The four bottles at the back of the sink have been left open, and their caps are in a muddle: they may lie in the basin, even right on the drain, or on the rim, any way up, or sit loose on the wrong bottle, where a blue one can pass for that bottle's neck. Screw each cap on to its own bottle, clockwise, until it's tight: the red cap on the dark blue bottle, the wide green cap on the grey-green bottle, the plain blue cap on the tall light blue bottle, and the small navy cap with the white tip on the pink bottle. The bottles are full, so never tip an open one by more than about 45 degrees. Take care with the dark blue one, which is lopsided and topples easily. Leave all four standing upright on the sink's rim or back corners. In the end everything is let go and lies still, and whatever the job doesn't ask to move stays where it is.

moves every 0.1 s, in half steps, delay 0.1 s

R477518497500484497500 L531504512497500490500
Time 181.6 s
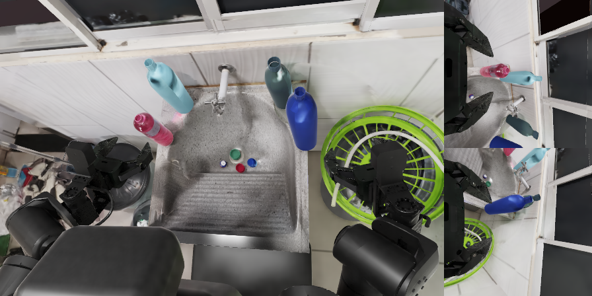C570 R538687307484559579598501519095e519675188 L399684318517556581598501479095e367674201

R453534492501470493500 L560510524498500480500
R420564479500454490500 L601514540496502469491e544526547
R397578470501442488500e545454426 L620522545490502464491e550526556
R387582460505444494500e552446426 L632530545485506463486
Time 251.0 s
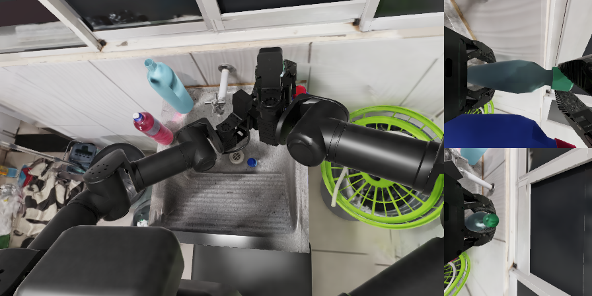C570 R498678360508553584600499491039e563618260 L504717361567529568572495431060e397661273

R496500502500506500518 L498500503
R502498501501500498515
R503496502503500500506
R505498504
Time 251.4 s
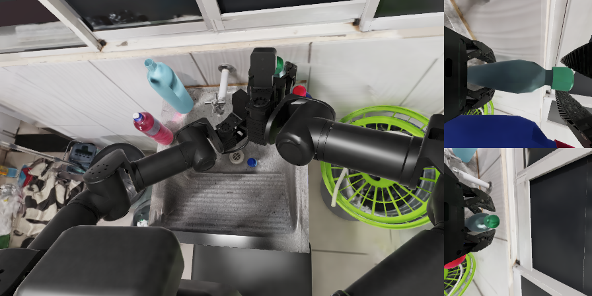C570 R497678360512553584599500485056e561620263 L504717362567529568572495431059e397661273

R504500501
R504500501
hold
hold
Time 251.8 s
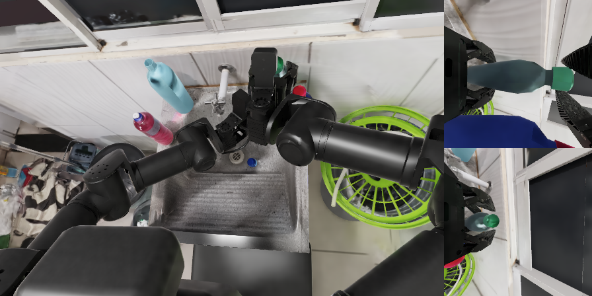C570 R498678360512553584599500485056e561620262 L504717362567529568572495431059e397661273

hold
L499500502502500501509
L500502503
L500502503500500500514
L501502498
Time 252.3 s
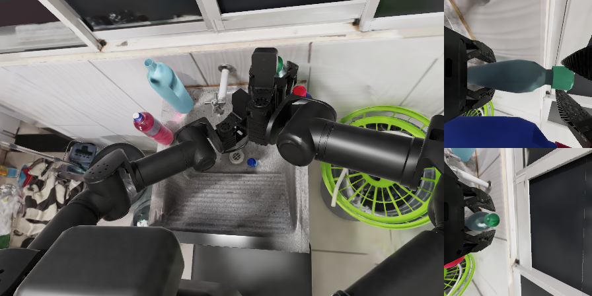C570 R498678360513553584599500485056e561620262 L503718363567529569573495431061e397661273

L502502497500500500519
L504502495500502500513
L505502494500502500508
L504500495
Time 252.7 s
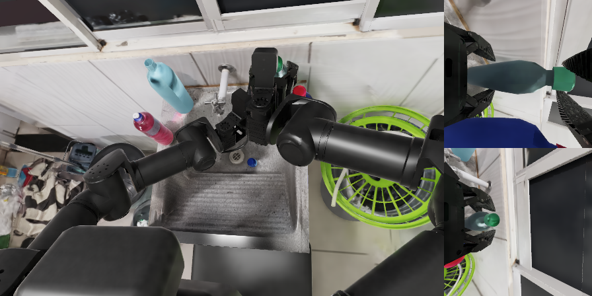C570 R498678360513553584599500485056e561620262 L503718363567529569573495431079e397661273

L504500495
L502500497
hold
R499490494 L490494487
R499480489 L480488474
R494456478499500502538 L457492451
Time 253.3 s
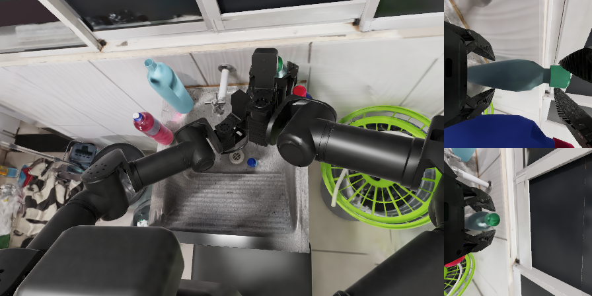C570 R498677359513553584599500485056e561620262 L502716361567529569572495431080e393661273

R493436469499502502538 L443496430499502502500
R494448482503500500530 L440532408496506505468
R495472496503498500513 L448558394497508508468
R500490500 L452584392487504510473
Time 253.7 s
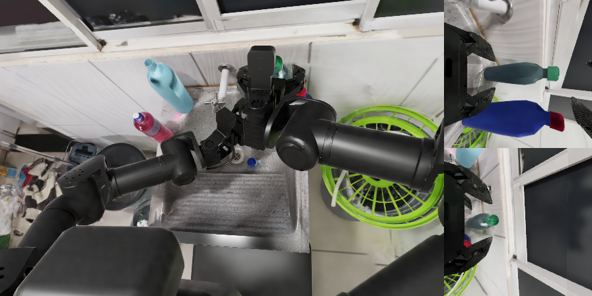C570 R497669355513553584599500485094e563616261 L492718347568530567571497430069e378662270

R500492500 L455592399481502511487
R498494499 L459604415469494514500e476524456
R498496499 L461618424458486515500e492526458
R497496500 L459612438449476514500
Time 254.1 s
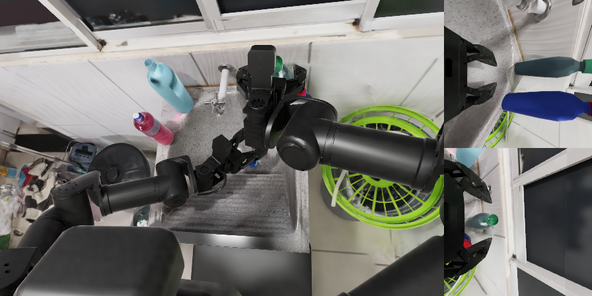C570 R497668355513553584599500485095e563616260 L483738328563548562573492432050e371665262

L455614444444470517500
L447600451447464517500
L436592452452460516500
L445568463466468511500e513522467
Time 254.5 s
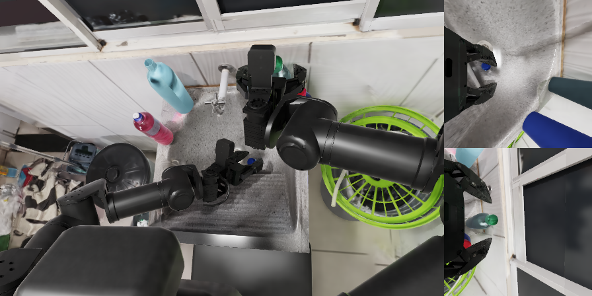C570 R497668355513553584599500485095e563616261 L472761317542576550588479457050e374669258

Re499488504 L458546472477476507500e508518471
Re499488504 L479522488488486503500
L492508497
hold
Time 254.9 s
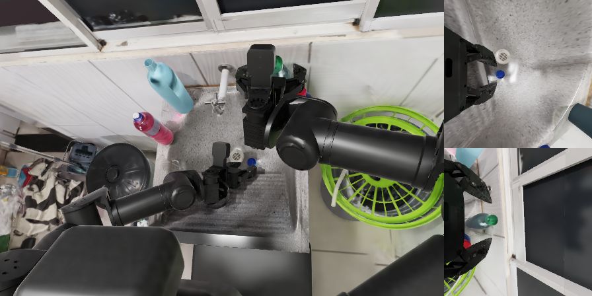C570 R497667355513553584599500485095e563615261 L465769312532584544594479473050e375672254

hold
hold
hold
hold
hold
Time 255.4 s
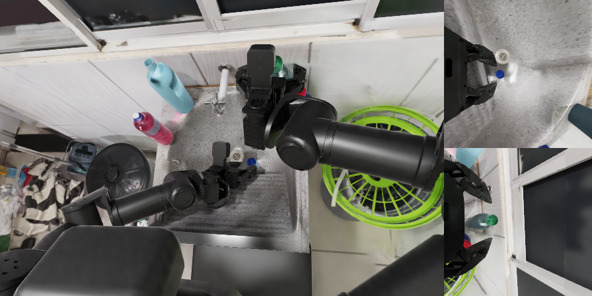C570 R497668355513553584599500485095e563615261 L465769312532584544594479473050e375672254

hold
L502508504
L507516508
L512528517
L516538525
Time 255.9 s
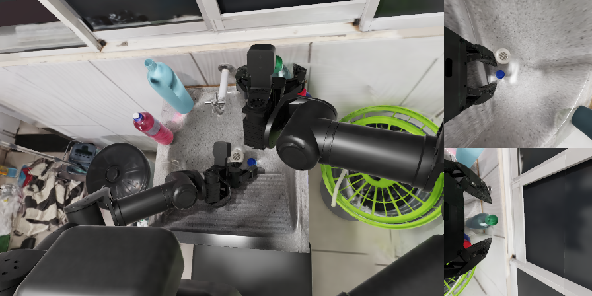C570 R497668355513553584599500485095e563614261 L466772313532585543594478473050e378672254

L513538525
L513536523
L506522518
L504512511
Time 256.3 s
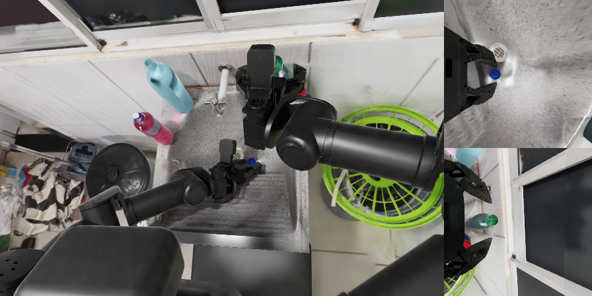C570 R497668355513553584599500485095e563614261 L469779317532584543594478473050e386673255

L502504507502500501471
L502502504500500500471
L500502500500502500477
L496500495500502500489
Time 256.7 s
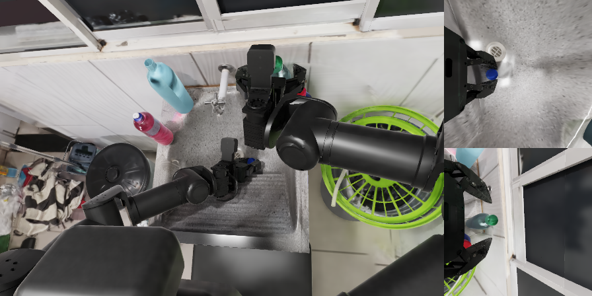C570 R497668355513553584599500485095e563614261 L469779318532584544594478474031e388673256

L497500498500500500490
L497502498500500500490
hold
hold
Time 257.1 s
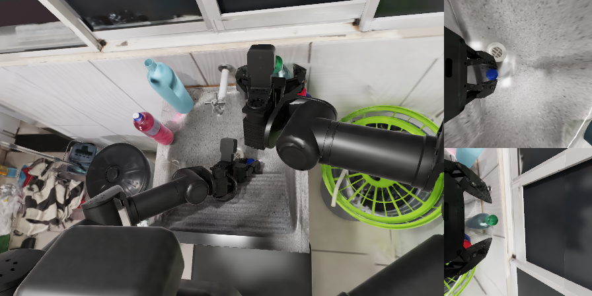C570 R497668355513553584599500485095e563614261 L469779318532584544594478474031e386673256

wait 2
L496482495
L493462489
L483420489498510506490
L473386492497516513490
L468360515498526519490
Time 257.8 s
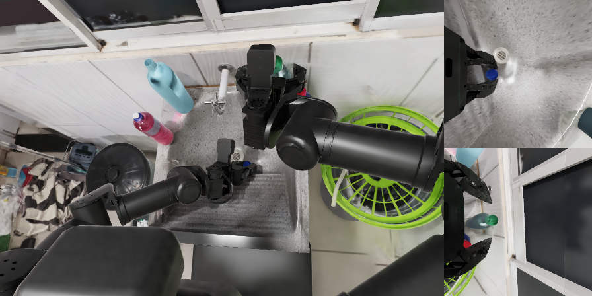C570 R497668355513553584599500485095e563614261 L465770314529587540594482470031e379671258

L467358520496534522490
L461356538498528522490e473446558
L457358542497522520490e485450552
L456362544493514515490
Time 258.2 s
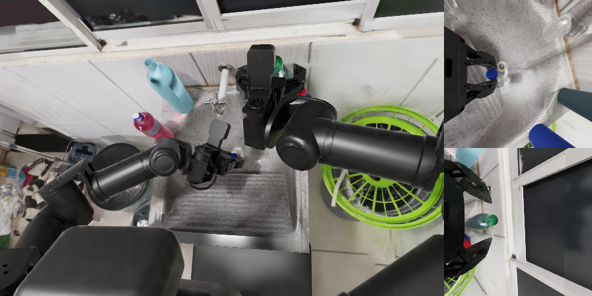C570 R497668355513553584599500485095e563614261 L456744315521593529588495452031e370660268

L453366554496510512490
R472504504503488500500 L449370556497504510490
R444506507508474499500 L446370557495500509490
R410514508512458497500 L445374558494496508490
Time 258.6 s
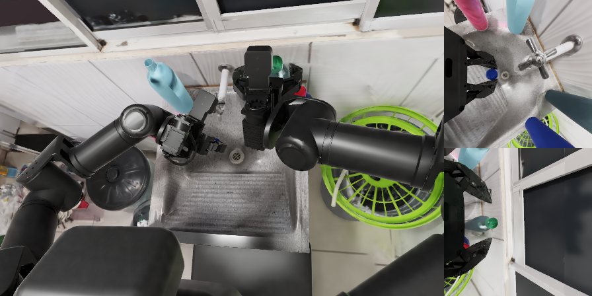C570 R493668355507551585600500492095e563615262 L447719321514597521585499447031e367648278

R386522510514448498500 L442374564495494506490
R375526507514442501500 L441376563498492506490
R378528507514442501500 L441378563498490506490e482390536
R381532506509444502500 L442380564499488504490e482384529
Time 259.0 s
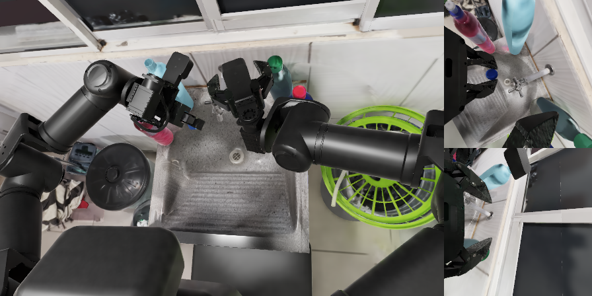C570 R468670357472541587595500531095e560617265 L436695331510598515587499451031e365632286

R379532505508442503500 L436378572504486505490
R378534507506442502500 L438384576509482502490
R381542509501444498500 L440390580513480500490
R383540510498446496500 L446406589525472494490e464440487
